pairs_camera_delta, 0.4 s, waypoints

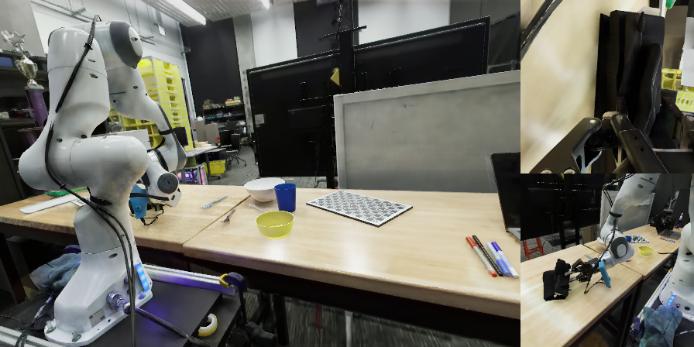R -492 111 1131, -54 23 81, -32 -95 6, 39. Camera 358, -12 -97 -22

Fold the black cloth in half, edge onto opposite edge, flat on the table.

position x=+3 y=+0 z=+0 rotation rx=-0.3 ry=+0.2 rz=-0.2 grip=-1
